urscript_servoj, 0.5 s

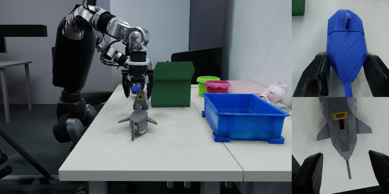R joints -95 -78 122 47 40 -14 70, 264 -369 118, -2 4 -100, 97 -25 -3, 61. L joints -34 55 -42 34 -30 -27 -74, 230 145 41, -6 -81 -59, -100 6 2, 41. Camera 307 -1138 272, -2 98 -20, 100 2 0
servoj([-1.6621, -1.3673, 2.1316, 0.8252, 0.7015, -0.2414, 1.2242]) # right
rq_move(61) # right
servoj([-0.5930, 0.9660, -0.7310, 0.6011, -0.5196, -0.4739, -1.2971]) # left
rq_move(125) # left

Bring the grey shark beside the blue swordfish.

servoj([-1.6601, -1.3554, 2.1324, 0.8461, 0.7090, -0.2467, 1.2267]) # right
rq_move(59) # right
servoj([-0.5954, 0.9671, -0.7324, 0.5993, -0.5204, -0.4745, -1.2963]) # left
rq_move(165) # left
